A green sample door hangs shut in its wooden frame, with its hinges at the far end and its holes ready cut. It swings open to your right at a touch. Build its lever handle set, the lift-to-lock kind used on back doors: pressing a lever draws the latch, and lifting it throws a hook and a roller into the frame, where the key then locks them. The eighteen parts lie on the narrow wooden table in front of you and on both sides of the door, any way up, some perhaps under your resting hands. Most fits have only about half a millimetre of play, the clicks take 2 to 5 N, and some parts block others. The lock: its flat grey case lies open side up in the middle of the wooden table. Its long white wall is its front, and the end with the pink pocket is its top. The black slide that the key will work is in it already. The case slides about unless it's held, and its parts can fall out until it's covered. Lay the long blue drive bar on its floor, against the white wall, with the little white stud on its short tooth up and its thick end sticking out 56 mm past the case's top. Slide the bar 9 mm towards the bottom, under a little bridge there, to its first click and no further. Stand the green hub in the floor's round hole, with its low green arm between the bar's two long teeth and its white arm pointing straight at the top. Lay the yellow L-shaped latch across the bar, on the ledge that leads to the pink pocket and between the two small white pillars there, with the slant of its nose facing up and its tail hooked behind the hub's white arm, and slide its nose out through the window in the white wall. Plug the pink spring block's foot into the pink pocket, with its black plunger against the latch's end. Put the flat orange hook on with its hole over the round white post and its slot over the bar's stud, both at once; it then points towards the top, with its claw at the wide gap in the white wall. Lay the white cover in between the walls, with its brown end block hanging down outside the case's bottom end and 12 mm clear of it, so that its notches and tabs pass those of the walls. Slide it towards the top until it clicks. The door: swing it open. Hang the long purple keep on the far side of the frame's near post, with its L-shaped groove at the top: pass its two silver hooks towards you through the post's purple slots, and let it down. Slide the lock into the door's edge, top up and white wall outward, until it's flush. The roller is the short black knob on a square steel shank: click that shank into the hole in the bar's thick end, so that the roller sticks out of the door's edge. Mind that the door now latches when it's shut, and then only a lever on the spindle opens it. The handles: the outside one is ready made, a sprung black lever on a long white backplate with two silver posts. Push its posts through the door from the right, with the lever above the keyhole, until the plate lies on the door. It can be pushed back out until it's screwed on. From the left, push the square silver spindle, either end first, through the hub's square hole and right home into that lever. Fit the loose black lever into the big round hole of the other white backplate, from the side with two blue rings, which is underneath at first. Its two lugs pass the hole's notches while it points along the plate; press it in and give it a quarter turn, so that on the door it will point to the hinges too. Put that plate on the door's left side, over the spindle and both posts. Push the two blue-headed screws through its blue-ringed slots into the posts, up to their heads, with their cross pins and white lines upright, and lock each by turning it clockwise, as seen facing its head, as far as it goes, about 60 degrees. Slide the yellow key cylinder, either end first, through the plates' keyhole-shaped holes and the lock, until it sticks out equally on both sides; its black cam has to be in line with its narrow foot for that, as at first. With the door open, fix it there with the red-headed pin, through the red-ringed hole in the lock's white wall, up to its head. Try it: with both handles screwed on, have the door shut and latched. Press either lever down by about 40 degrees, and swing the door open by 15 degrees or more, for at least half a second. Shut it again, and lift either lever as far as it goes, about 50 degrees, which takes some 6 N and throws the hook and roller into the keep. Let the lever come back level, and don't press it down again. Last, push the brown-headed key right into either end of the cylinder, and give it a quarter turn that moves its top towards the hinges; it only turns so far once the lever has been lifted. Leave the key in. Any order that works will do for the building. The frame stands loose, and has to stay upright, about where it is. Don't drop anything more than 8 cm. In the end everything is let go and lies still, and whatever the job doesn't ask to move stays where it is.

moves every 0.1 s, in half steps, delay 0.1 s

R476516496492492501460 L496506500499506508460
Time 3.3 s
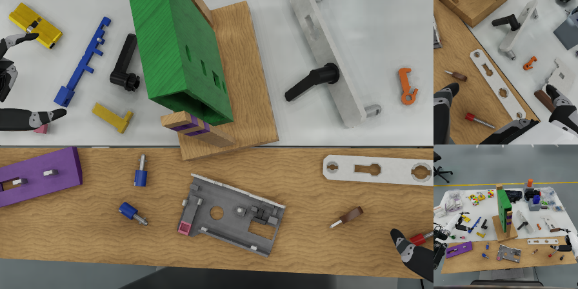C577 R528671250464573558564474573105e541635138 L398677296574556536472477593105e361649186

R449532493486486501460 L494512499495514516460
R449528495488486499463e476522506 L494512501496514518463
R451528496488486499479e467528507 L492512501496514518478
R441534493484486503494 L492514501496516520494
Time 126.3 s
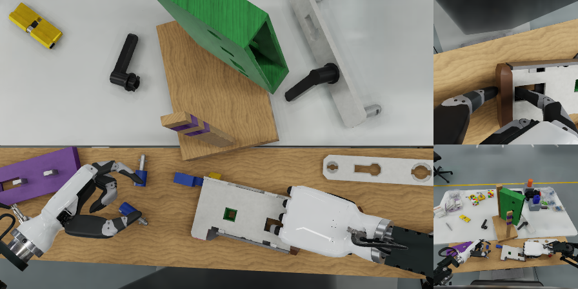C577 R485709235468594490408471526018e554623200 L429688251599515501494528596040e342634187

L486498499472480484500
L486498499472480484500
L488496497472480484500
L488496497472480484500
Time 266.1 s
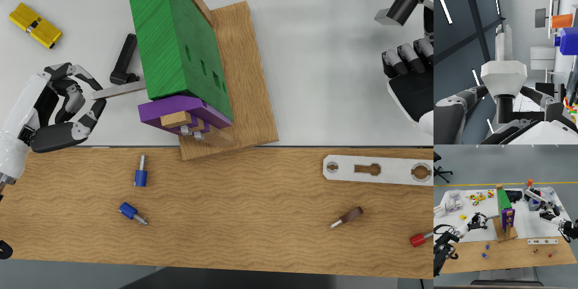C577 R529661304487471595486595527037e561611198 L429657283598512518481501598009e358648185

R500494502
R500494502
R498494502
R498494500
R498496500
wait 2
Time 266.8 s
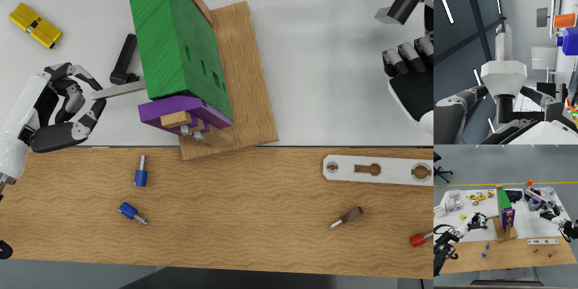C577 R529660304487471595486595528037e562611198 L429657283598512518481501598009e358648185

hold
R490498499507492489490
R482496496514482477490
R480498496514480473490
R480496498516480474490
R480496498516480474490
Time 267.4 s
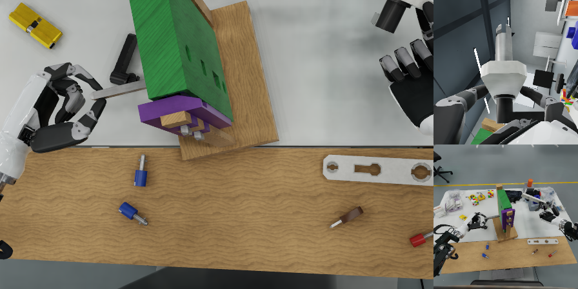C577 R525659303467465588499593537037e561611199 L429657283598512518481501598009e358648185

R480498496516480472490
R480496498516480472490
R480494498516480474490
R480494498518480474490
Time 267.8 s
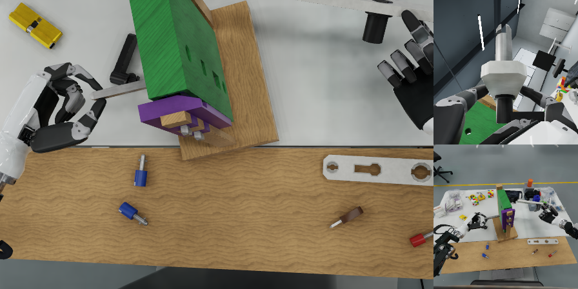C577 R520659301446464576511587548037e560610201 L429657283598512518481501598009e358648185

R480496498518480472490
R480496498516480472490
R480494500516480472490
R482494500516482472490
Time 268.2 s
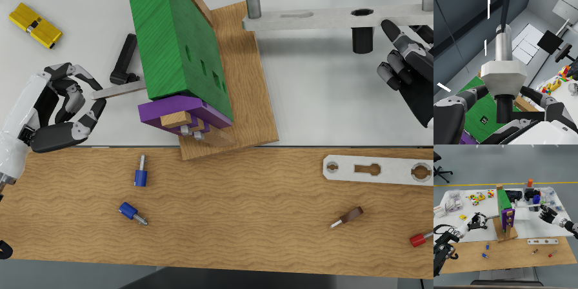C577 R516658300428469562520577561037e560609203 L429657283598512518481501598009e358648185

R480492500516482474490
R480492500518480474490
R480492500518480472490
R480494498516480472490
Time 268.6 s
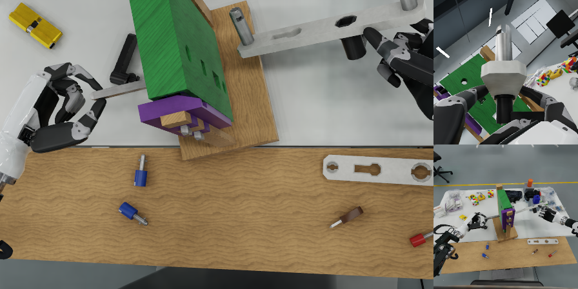C577 R511657299414479547524564573037e559607205 L429657283598512518481501598009e358648185

R478492500518480474490
R480492500518480474490
R478492500516480472490
R480492500518480472490
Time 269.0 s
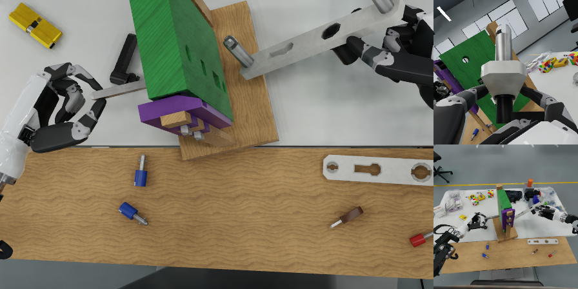C577 R507657298405493531523551583037e557605208 L429657283598512518481501598009e358648185

R480490502518480474490
R478492500516480474490
R478490500518480472490
R478490502518480472490
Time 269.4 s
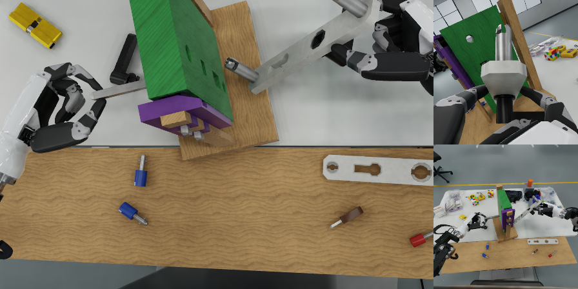C577 R502656297402510516518536592037e556602211 L429657283598512518481501598009e358648185

R476490500518480474490
R476490500518480474490e495488509
R478490500518480474490
R476492498518480474490
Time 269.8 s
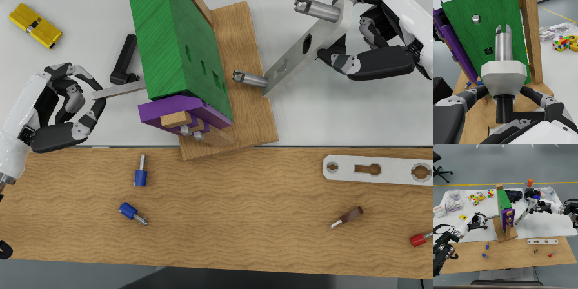C577 R498655296404529503509521597037e555598213 L429657283598512518481501598009e358648185

R474492498518480472490
R472488499518480474490
R472488499518480474490
R470488499518478472490
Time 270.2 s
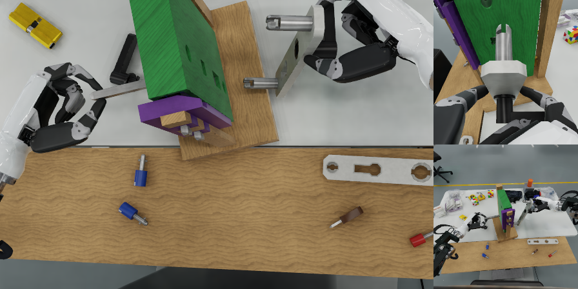C577 R493654295413548493497509600037e553594215 L429657283598512518481501598009e358648185

R468486499518478472490
R460482498516482478490
R455482496513486485490
R459486496509490487490
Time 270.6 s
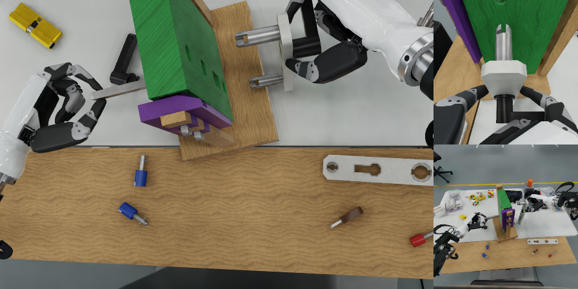C577 R485652294423563488484500599037e550589218 L429657283598512518481501598009e358648185

R474492498505494491490
R478494498504496496490
R482498500
R482498498
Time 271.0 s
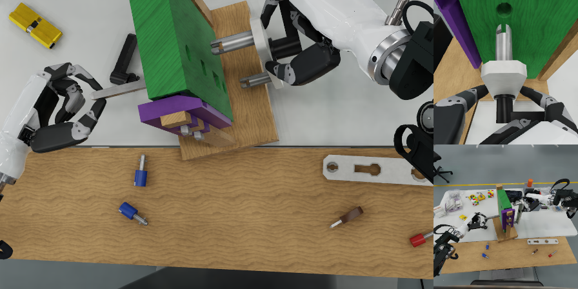C577 R480651293427567487481498598037e549587219 L429657283598512518481501598009e358648185

R486498499
R486498499
R486498499
R486498499
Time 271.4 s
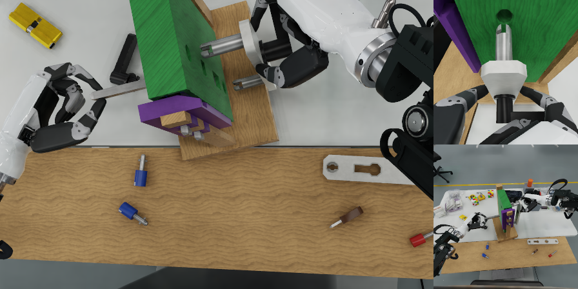C577 R478651293427567487481498598037e548587220 L429657283598512518481501598009e358648185

R486496499
R490496501
R496498502
hold
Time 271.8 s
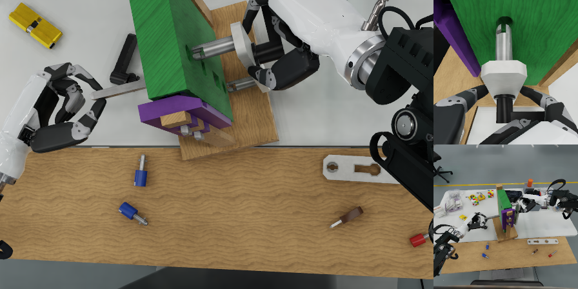C577 R476651292427567487481498598037e548587220 L429657283598512518481501598009e358648185

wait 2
R498498502
R496498500502502498490
R496498500
R494498499500502500490
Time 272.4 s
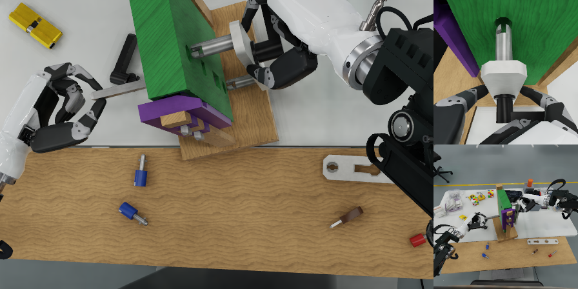C577 R476651293427567488482498598037e548587220 L429657283598512518481501598009e358648185

hold
hold
hold
hold
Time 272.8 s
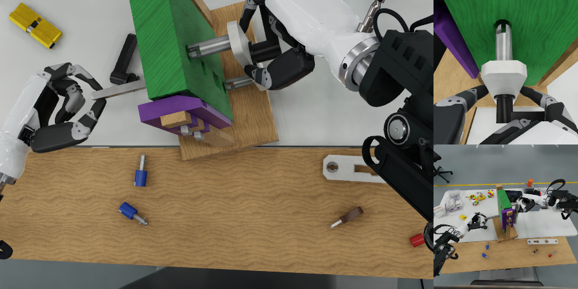C577 R475651293427567489483498598037e547587220 L429657283598512518481501598009e358648185

R498500498
R496500498
R496500498
R496500498
R494500499
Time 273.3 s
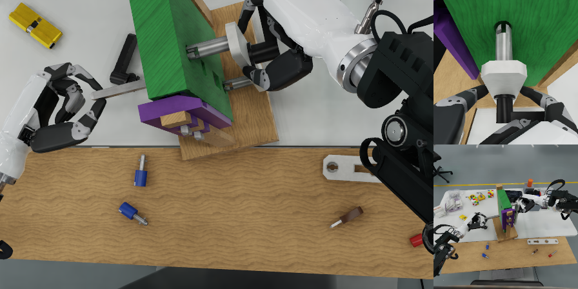C577 R475651292427567489483498598037e547587220 L429657283598512518481501598009e358648185

R494498499
R494498499
R500500500
hold
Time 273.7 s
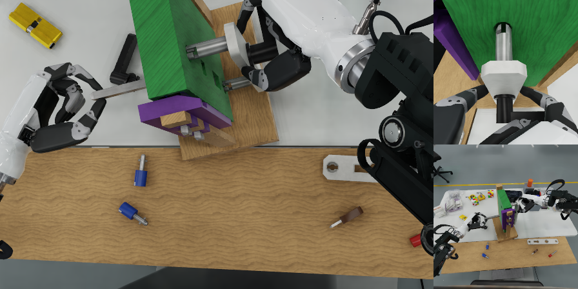C577 R475651292427567489483498599037e547587220 L429657283598512518481501598009e358648185

hold
hold
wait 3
R502500498500502498490
hold
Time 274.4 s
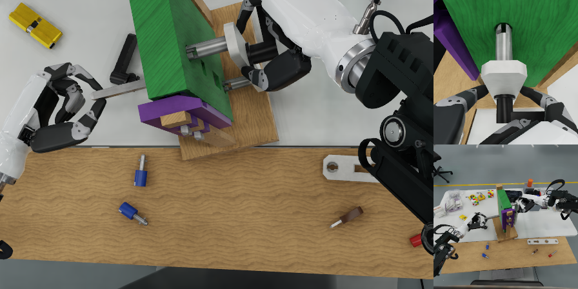C577 R475651292427567489483498599037e547587220 L429657283598512518481501598009e358648185

hold
R500500500
R498500500
hold
R496500498
R496500498
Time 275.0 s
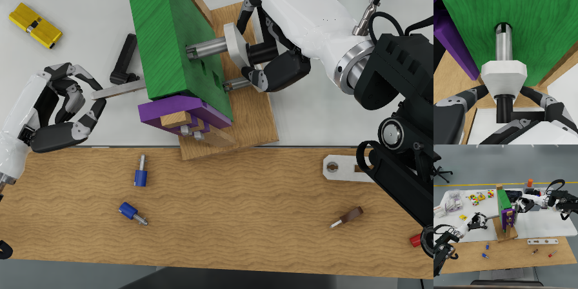C577 R475651292427568489484498599037e547586220 L429657283598512518481501598009e358648185

R496500496
R494500497
R492500497
R490500497
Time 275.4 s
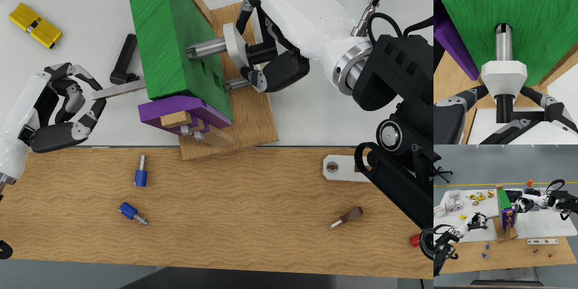C577 R475651292427568490484498599037e547586220 L429657283598512518481501598009e358648185

R500500500
hold
hold
hold
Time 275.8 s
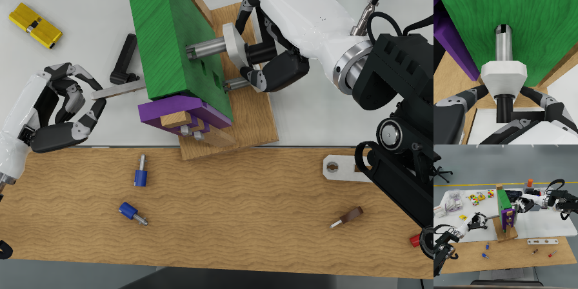C577 R474650292427568489483498599037e547586220 L429657283598512518481501598009e358648185

hold
R498502500
R498502498
R498500498
hold
R496500498
R496500498
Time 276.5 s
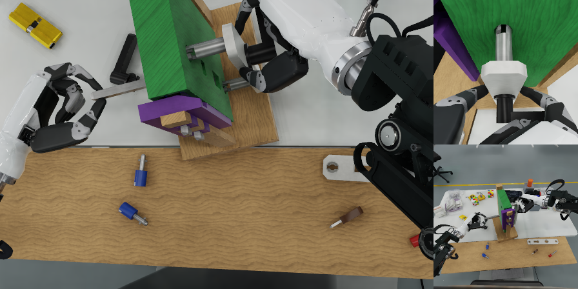C577 R474650292427568490484498599037e547586220 L429657283598512518481501598009e358648185

R496500498
R496500498
R496500498
R496500498
R496500498
R496500498
R496500498
R496500498
R496500496
R496498496
R496498496
R495498494
R496498496
R494498497
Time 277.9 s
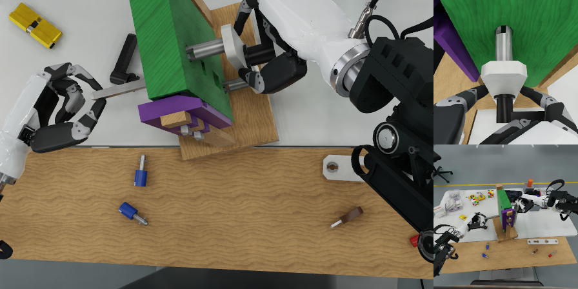C577 R474650292427568490484498599037e547586220 L429657283598512518481501598009e358648185

R492498497
R491498495
R489498495
R486498495
